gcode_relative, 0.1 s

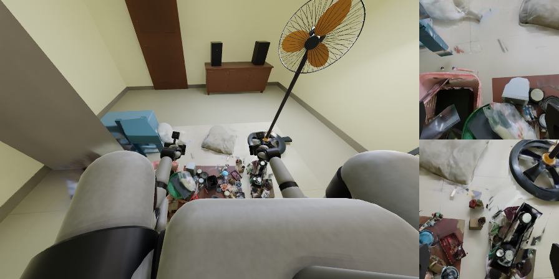R 590 -268 574, 75 -11 -65, 3 -98 19, 89. L 589 289 578, 74 9 -66, -4 -98 -18, 87. Base. Camera 65 62 1191, 70 0 -72, 0 -100 0

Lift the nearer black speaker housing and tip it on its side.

T1 G91 G1 X-6.1 Y3.3 Z-6.8 A-0.1 B1.0 C1.8 S89.3
T2 G91 G1 X-8.5 Y-1.3 Z-3.2 A-2.9 B1.1 C-1.9 S77.7
